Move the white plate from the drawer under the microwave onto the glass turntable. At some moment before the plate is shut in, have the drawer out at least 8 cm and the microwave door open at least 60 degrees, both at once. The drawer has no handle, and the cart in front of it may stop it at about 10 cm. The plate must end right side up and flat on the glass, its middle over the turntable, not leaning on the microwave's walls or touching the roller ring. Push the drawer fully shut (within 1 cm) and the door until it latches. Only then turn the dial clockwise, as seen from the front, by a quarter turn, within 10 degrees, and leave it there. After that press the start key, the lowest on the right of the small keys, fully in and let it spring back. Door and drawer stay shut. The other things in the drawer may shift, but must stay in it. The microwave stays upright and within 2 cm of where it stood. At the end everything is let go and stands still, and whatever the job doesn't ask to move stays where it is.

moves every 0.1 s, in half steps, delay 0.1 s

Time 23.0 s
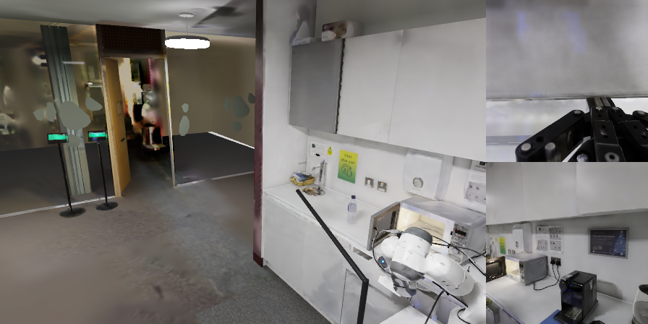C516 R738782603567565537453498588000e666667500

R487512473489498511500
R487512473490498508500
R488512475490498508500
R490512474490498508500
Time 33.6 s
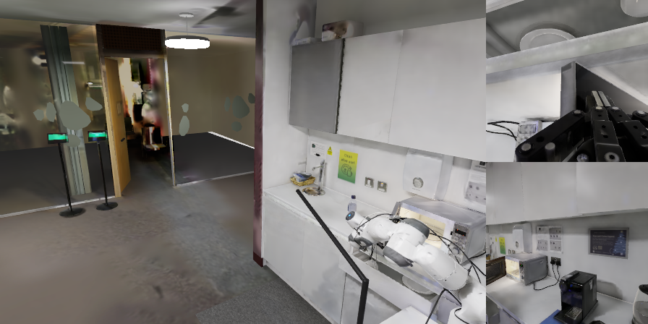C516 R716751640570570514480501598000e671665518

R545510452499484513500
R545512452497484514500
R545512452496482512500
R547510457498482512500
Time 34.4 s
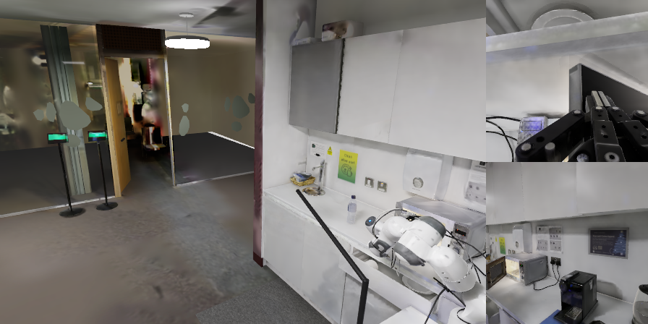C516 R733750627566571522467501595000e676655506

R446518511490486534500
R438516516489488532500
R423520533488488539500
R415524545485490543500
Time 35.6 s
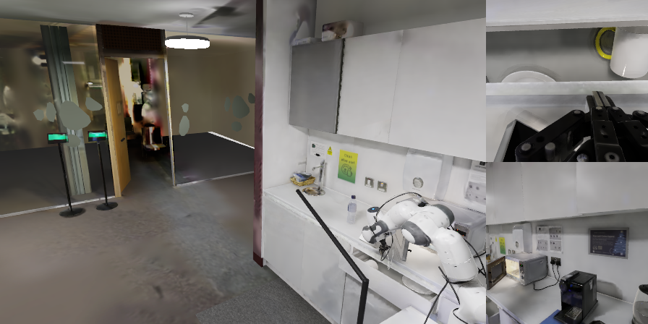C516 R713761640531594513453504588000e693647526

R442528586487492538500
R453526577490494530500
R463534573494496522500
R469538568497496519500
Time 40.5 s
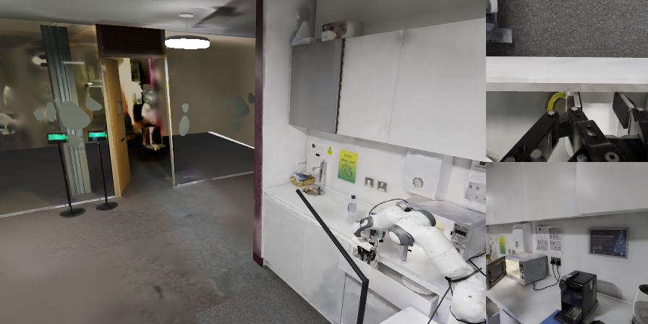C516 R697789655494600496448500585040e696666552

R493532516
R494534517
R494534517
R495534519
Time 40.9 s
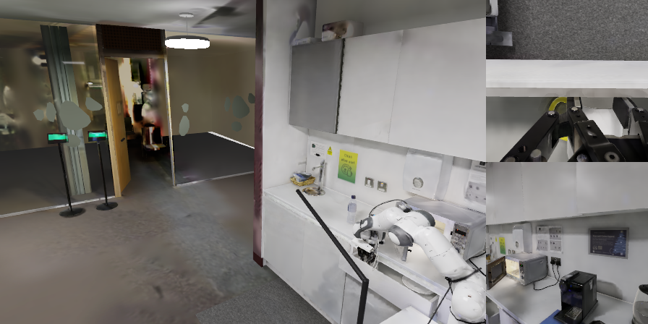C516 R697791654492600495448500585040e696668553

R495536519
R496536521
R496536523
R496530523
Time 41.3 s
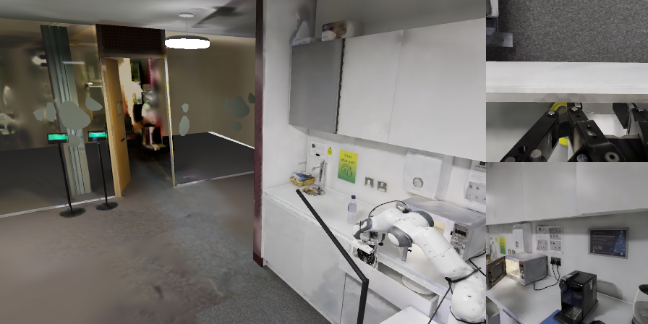C516 R697794654492600494448501585040e695669554

R496526523
R496520523
R496518521
R497516519
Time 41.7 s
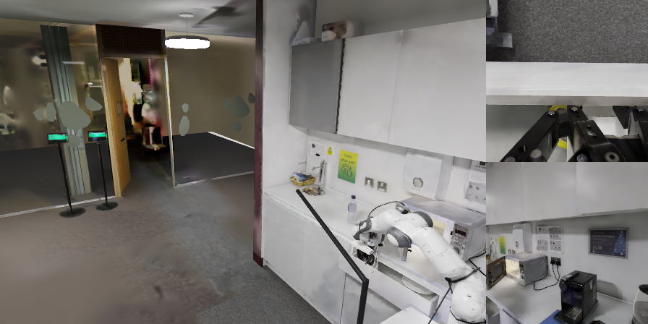C516 R696796654492599494448501585040e695671555

R499512513
R499508509
hold
hold
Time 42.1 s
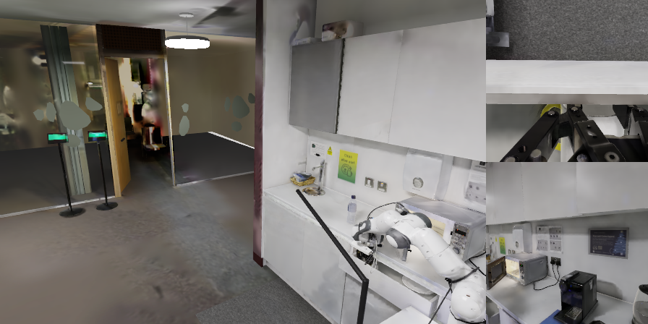C516 R696798657491599494448500585040e695673557

R499496498
R500496496
R500496496
R500496496
R500496496
R500496496
R500496496
R500496496
R506498500502502495500
R513500501506502489500
R522500506511502480500
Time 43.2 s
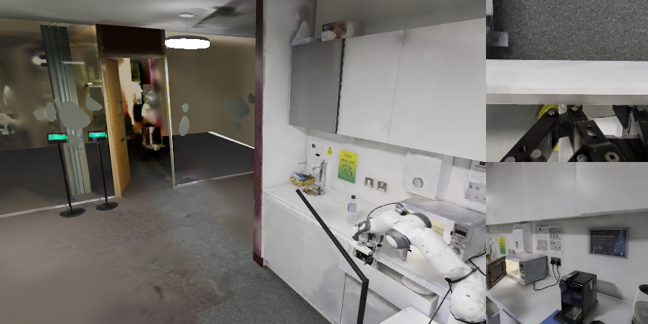C516 R696798657491600495448500585040e695673557

R530502510515502472500
R535504512519502462500
R541506516523502456500
R544508519524502452500
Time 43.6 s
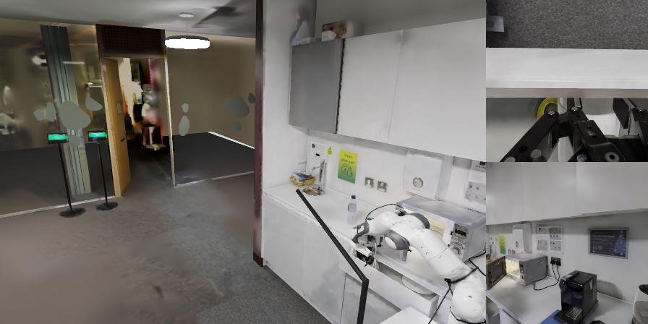C516 R698797659501600502447498585040e691674555

R547510520526502451500
R550510523526502451500
R553508524526502453500
R551506525525502455500
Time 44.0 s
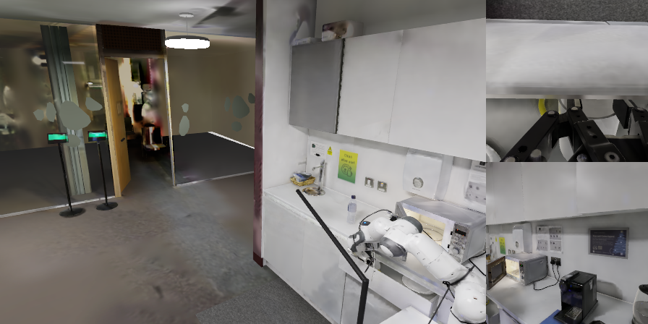C516 R703799661520597513447499585040e683678550

R549504526522502459500
R546502524520502464500
R545498525518502469500
R539496523516502474500
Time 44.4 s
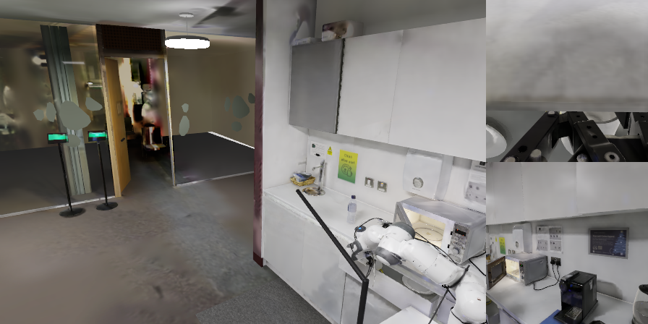C516 R707800663533592521447500585040e676684547

R535494523514502477500
R530492520513502480500
R525492520511502480500
R519492516509502484500
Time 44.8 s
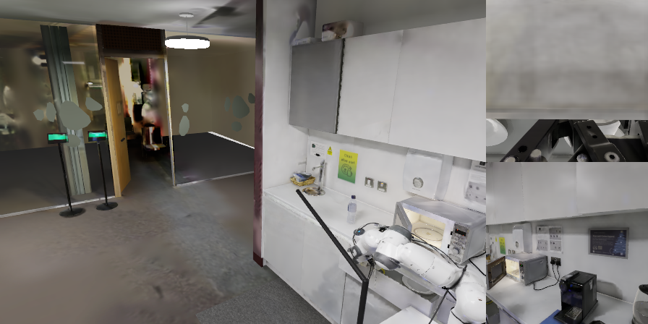C516 R712800665541588525448500585040e673689546

R514492514508500488500
R497482508504500494500
R484472502502500499500
R468460513499500503484
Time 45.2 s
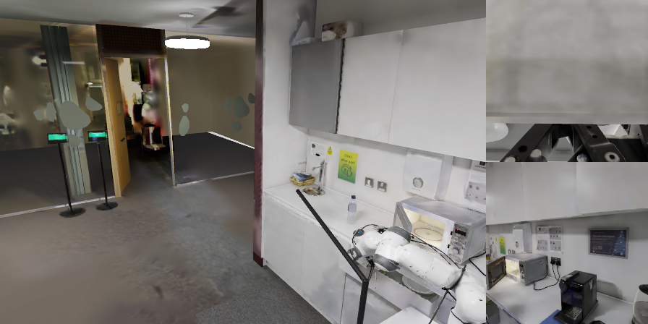C516 R712800666543587526448500585040e672690546

R457450522496502506484
R452446530494502507486
R450444537492502507495
R466460529493502505500
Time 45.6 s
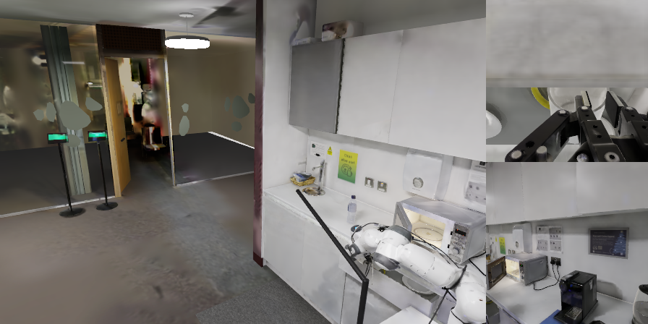C516 R706795669540588526447499585023e673689546

R484476519
R499488509
R505496502
hold
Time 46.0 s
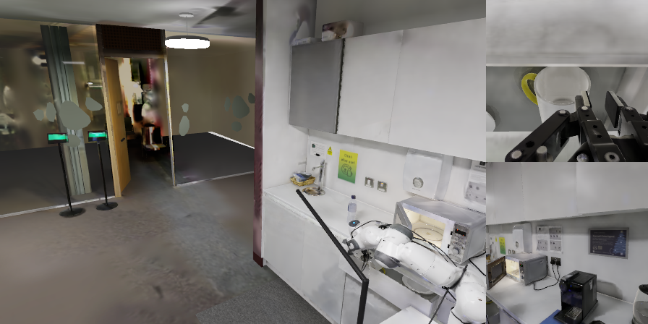C516 R703791672538589524447500585023e674688547

hold
hold
hold
hold
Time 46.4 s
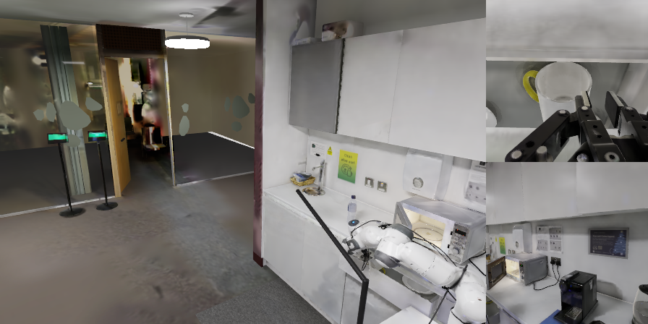C516 R704791672539589523448501585023e675688548

hold
hold
R508512488502500499517
R518522475503500497517
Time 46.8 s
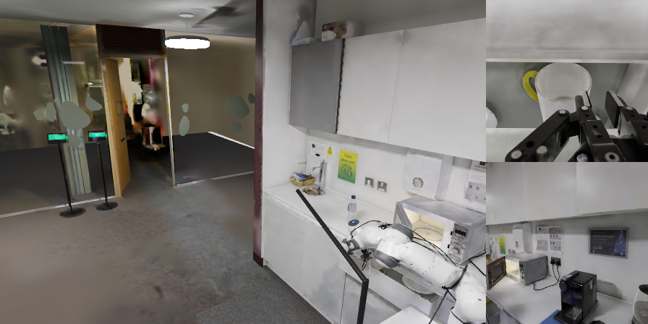C516 R703791672539589523448501585024e675688547

R528530463503500497514
R535534458507498495506
R527524465507498495500
R524522473507498495500
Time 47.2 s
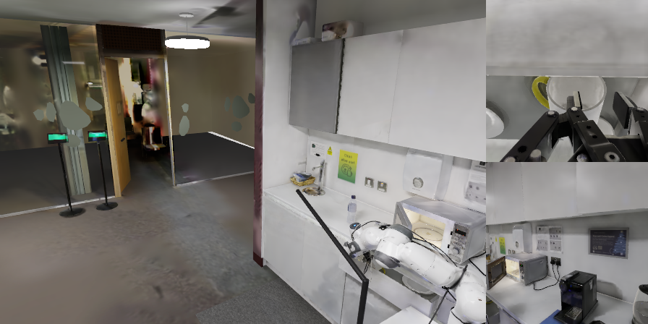C516 R707795668541589522449502586040e674688547

R520518481509498494500
R517514489509498494500
R518514497510498494500
R519512503510498494500
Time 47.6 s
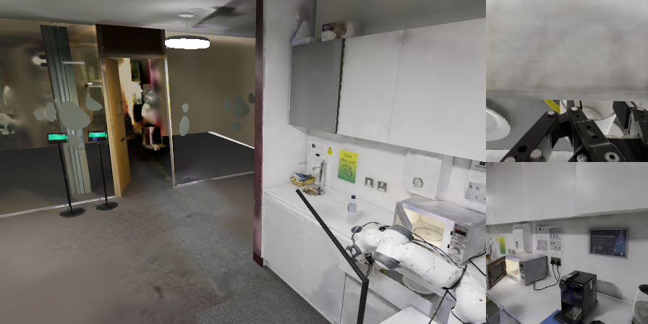C516 R709798665542588523449503586040e673688546

R516510507510498494500
R518506508509498494500
R520504511509498494500
R517500510509498494500
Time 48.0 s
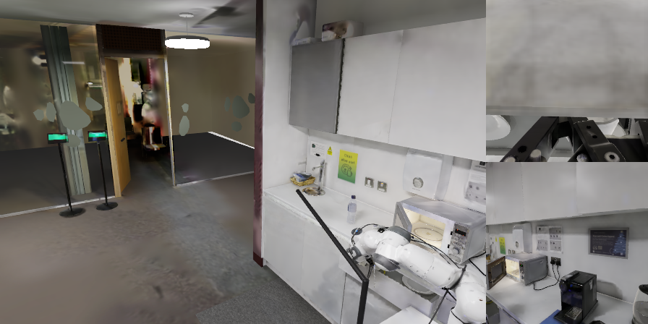C516 R711799665544587524448503586040e672690546

R518498512509498494500
R520496513509498494500
R521496515510500494500
R524494516510500494500
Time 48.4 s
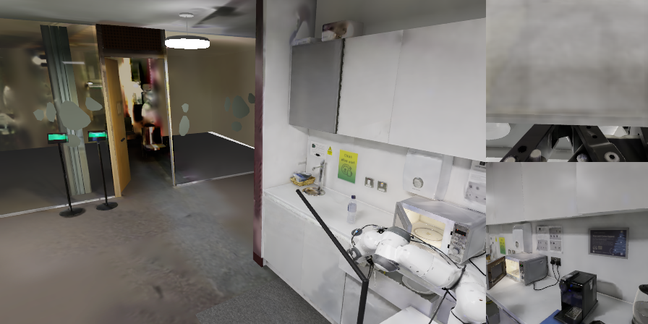C516 R712800665544586524448503585040e672691546

R521494515509498494500
R517494515509498494500
R515494516509498496500
R514494514509498496500
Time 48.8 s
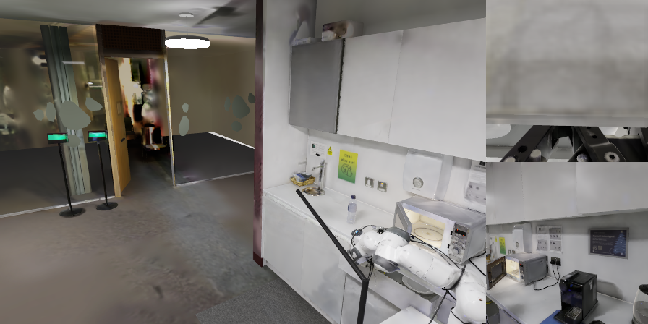C516 R713800666545586525449503586040e672692546

R514494514509498496500
R514494514507498497500
R515494509507498495500
R510496504
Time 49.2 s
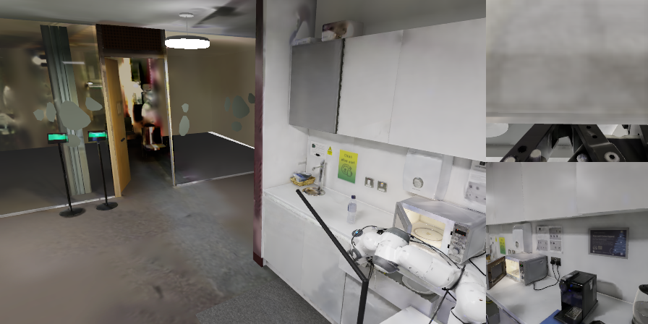C516 R714800667546585527448501586040e672692546

R504496500
R499496496
R496498495
R496498495
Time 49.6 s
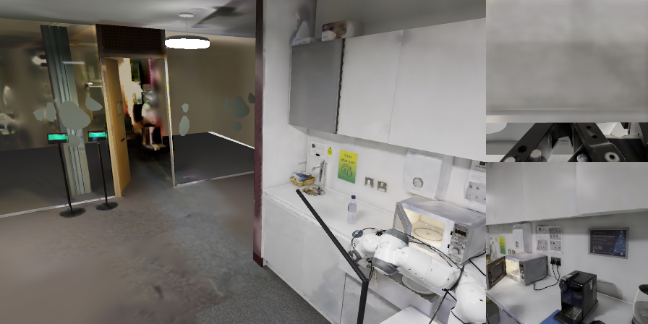C516 R715799668547583529448500586040e671694546

R499500496
hold
hold
hold
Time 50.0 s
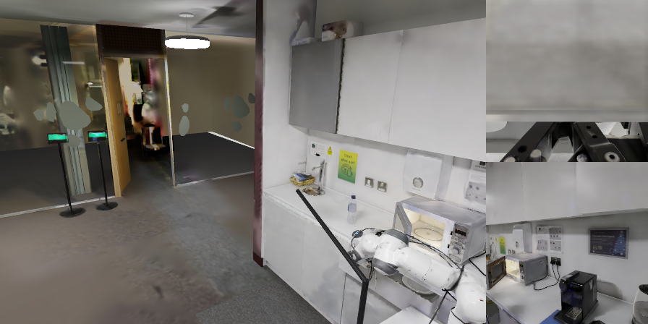C516 R715799668547583529448500585040e671694545

hold
hold
R486490493496500506500
R474480484494500511500
R459468495493502514483
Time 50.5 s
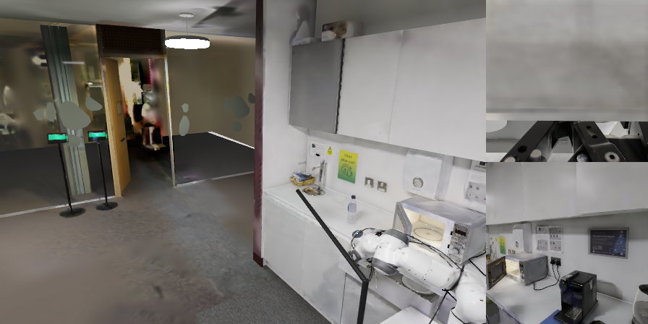C516 R714799668547583529447500585040e671694545

R449458503491502515483
R443452519490502513486
R442450532490502513495
R457464528493502509500
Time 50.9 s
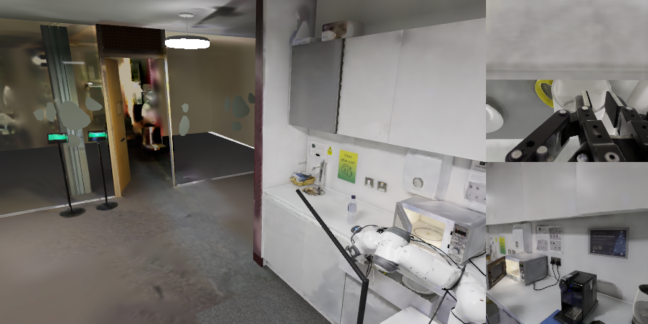C516 R708794669543586527447499585023e671690545

R475480519493502505500
R493492509494502502500
R500498504494502502500
hold
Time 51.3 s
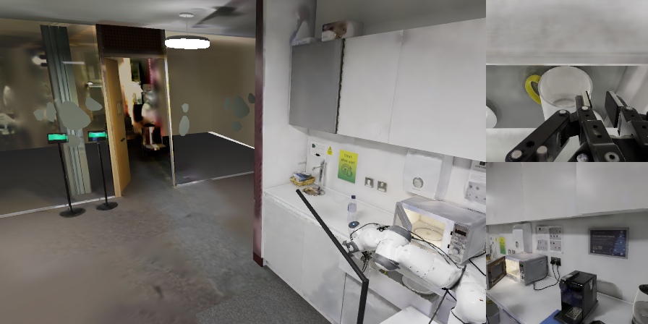C516 R704790671541588526447499585023e672689545

hold
R498498505
R497500503
hold
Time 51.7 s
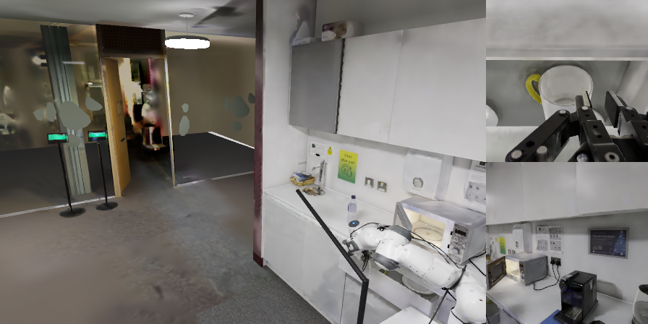C516 R705790672540588525448500585023e673689546

R497502497
R497502497
R497500497
hold
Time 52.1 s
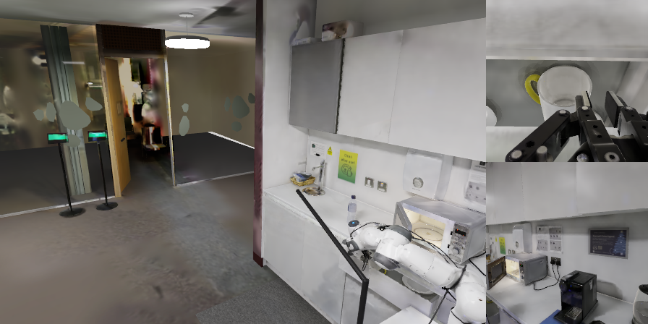C516 R704791672540588524448501585023e674689547

hold
hold
hold
hold
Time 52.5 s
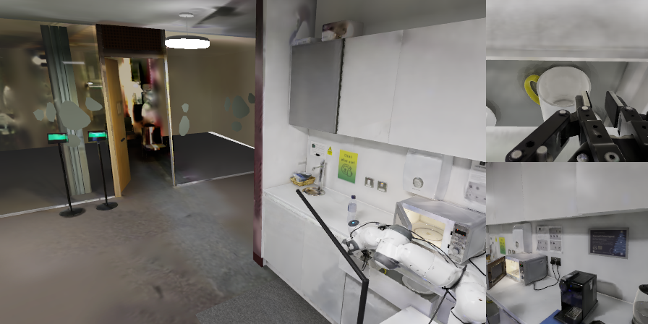C516 R704790672540589524447500585023e674688546

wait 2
R495474487
R488448477
R482414460
R476388447500502500500
R487378425501504497500
R500380409501506497500
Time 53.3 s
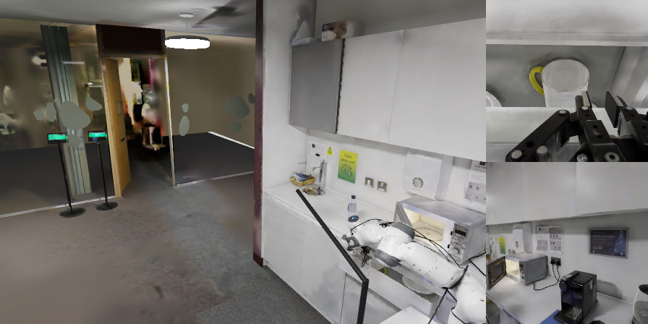C516 R702782670540589524447500585023e673683543

R524406400503510492500
R540430400504512490500
R549446403508512488500
R542462427508510488500
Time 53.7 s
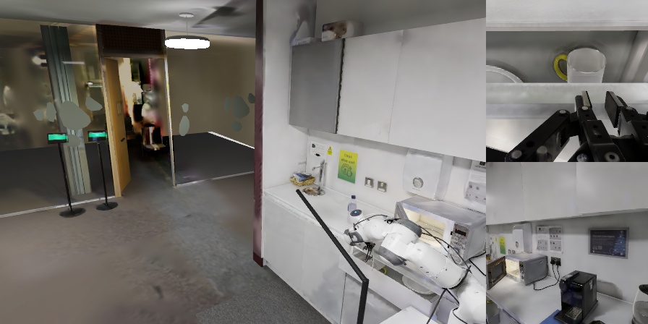C516 R703766657543587523451502587023e671672529

R543460431510508487500
R545456435512508487500
R550448430514510486500
R539452448515506490500
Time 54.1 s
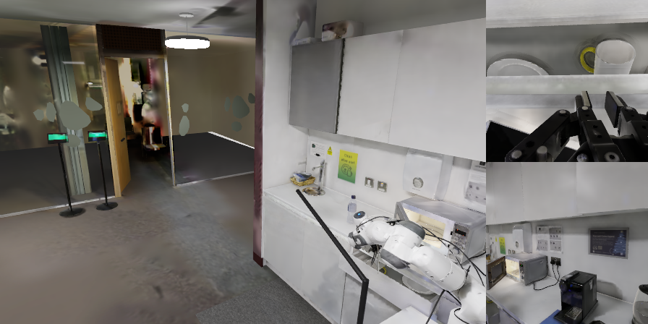C516 R710762646549585521455504589023e668669520

R544452450514508488500
R553452450516508487500
R563450449517510484500
R578454458519510482500
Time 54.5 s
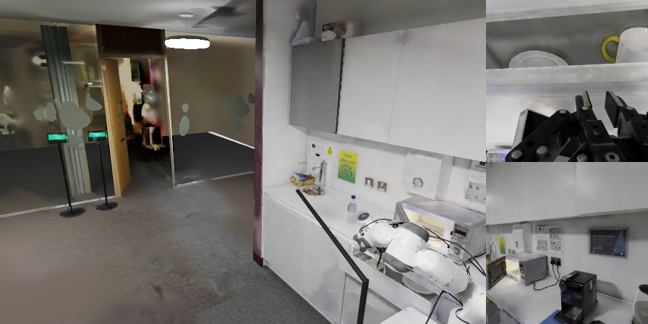C516 R716758636553582519460505591023e667668512

R588460471520512479500
R578464486518510480500
R577464493517506483500
R572464497516502485500
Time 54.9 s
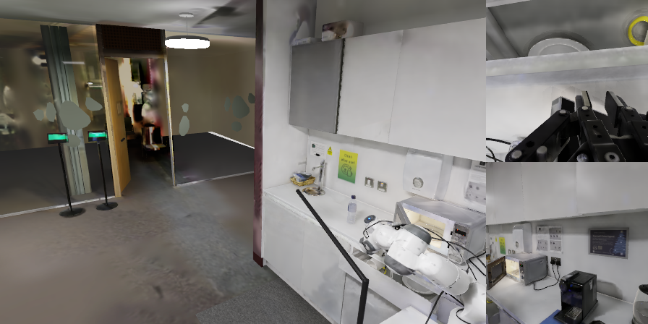C516 R728757629558579517466505594023e666668508

R577464497516500487500
R582464495513498490500
R588464495511496491500
R594466497510494492500
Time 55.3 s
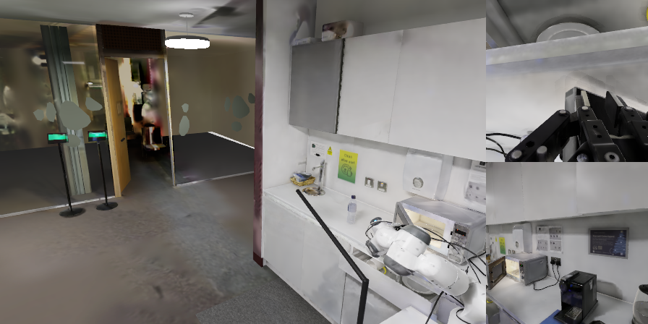C516 R738757627561577518469503595023e666668508

R587468502509494494500
R578470505509494496500
R558470509508494499500
R543470511508494499500
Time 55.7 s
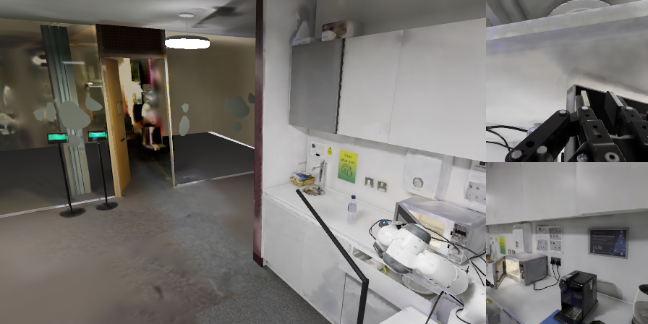C516 R749756624563575518469503595023e667668510

R494472513508494499500
R453472517508494499500
R440472518508494499500
R421472523508494499500
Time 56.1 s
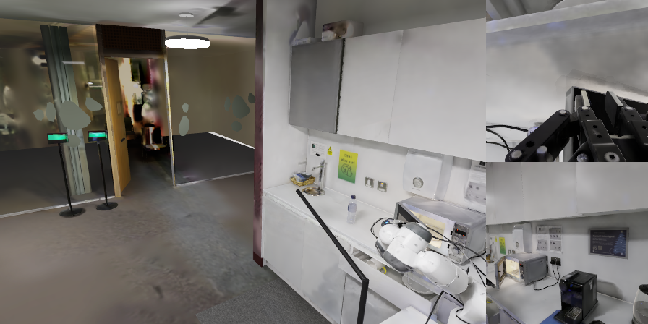C516 R752756624563575518469503595023e668666511

R412474529507496501500
R419474530508496499500
R420476543507494501500
R422482553506492504500
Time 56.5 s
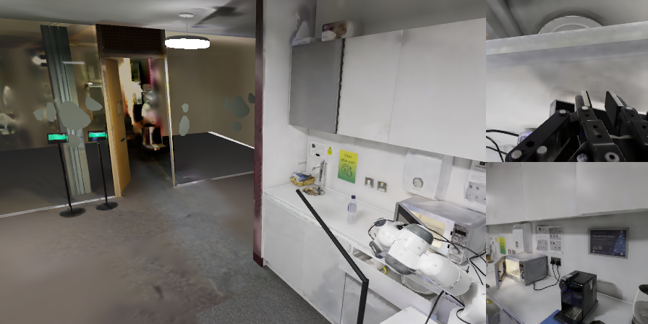C516 R739756626560577520464503593023e667666507

R420484563504490505500
R436486556504492505500
R436488560503492507500
R432492566502492510500
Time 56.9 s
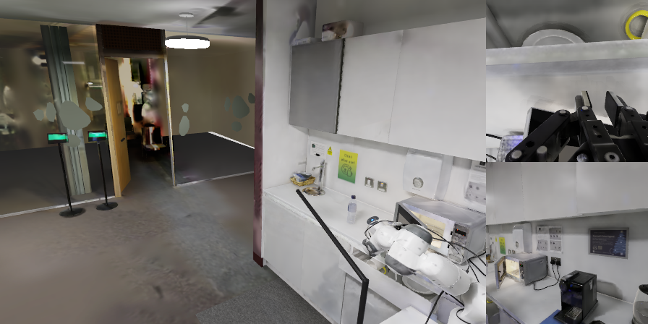C516 R728756631558578523459503591023e667667508

R421494573501490513500
R435492563503490512500
R433496564501490513500
R432502566499488513500
